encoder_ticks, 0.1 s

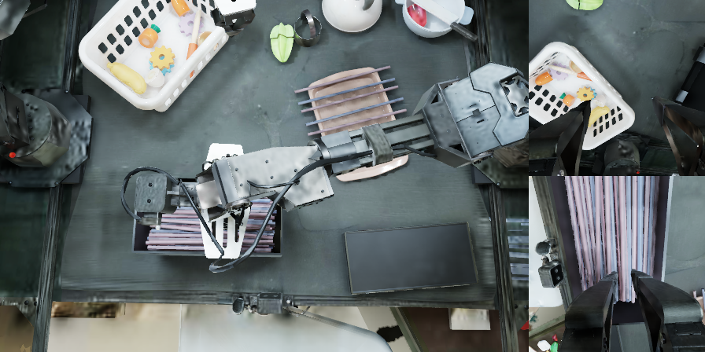R joints 17 40 -54 -3 94 19, -167 69 188, 0 16 -99, 100 -2 0, 12. L joints 16 16 -33 0 106 -1, 116 65 280, 1 0 -100, -96 -27 -1, 61. Camera -250 -8 838, 21 3 -98, 1 -100 -3
2245,2505,1436,2015,3115,2265,12,2227,2235,1675,2047,3256,2038,61

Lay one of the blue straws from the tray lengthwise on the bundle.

2244,2494,1455,2016,3104,2260,12,2227,2235,1675,2047,3256,2038,61
